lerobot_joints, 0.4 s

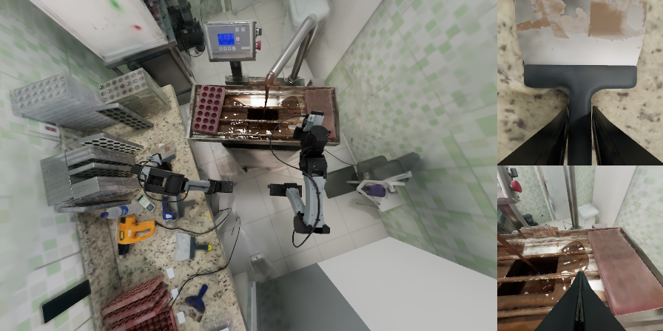R joints 3 58 68 -35 6 3, 331 -227 345, 90 -4 -44, -5 -100 0, 0. L joints 79 106 63 -35 17 48, 116 578 29, 33 15 -93, 49 -87 4, 34. Camera 42 -7 957, 12 4 -99, 6 -100 -3
{"right_j1.pos": 3.4, "right_j2.pos": 58.5, "right_j3.pos": 67.8, "right_j4.pos": -35.4, "right_j5.pos": 5.6, "right_j6.pos": 2.6, "right_grip.pos": 0, "left_j1.pos": 79.2, "left_j2.pos": 106.0, "left_j3.pos": 63.2, "left_j4.pos": -34.8, "left_j5.pos": 17.3, "left_j6.pos": 47.5, "left_grip.pos": 34}

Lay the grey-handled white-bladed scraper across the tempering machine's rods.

{"right_j1.pos": 3.4, "right_j2.pos": 58.5, "right_j3.pos": 67.8, "right_j4.pos": -35.4, "right_j5.pos": 5.6, "right_j6.pos": 2.6, "right_grip.pos": 0, "left_j1.pos": 79.3, "left_j2.pos": 104.2, "left_j3.pos": 64.3, "left_j4.pos": -35.3, "left_j5.pos": 17.9, "left_j6.pos": 47.4, "left_grip.pos": 0}
